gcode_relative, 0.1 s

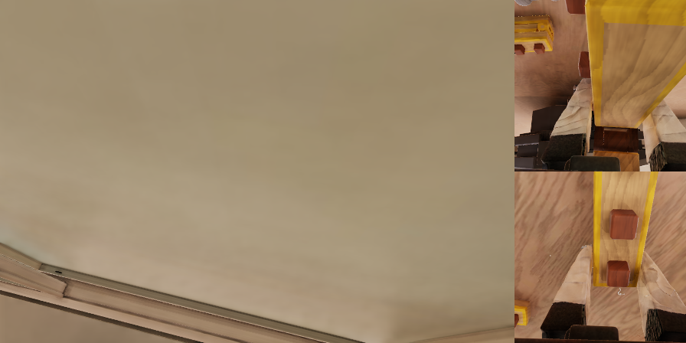R 86 -262 55, -15 -9 -98, -62 79 2, 31. L 176 -12 166, -45 -16 -88, 14 -98 10, 31. Camera 521 97 952, -45 -9 -89, -19 98 0

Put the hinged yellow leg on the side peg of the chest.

T1 G91 G1 X2.2 Y6.8 Z8.6 A4.4 B0.5 C2.5 S0.0
T2 G91 G1 X0.0 Y0.0 Z0.0 A0.0 B0.0 C0.0 S0.0
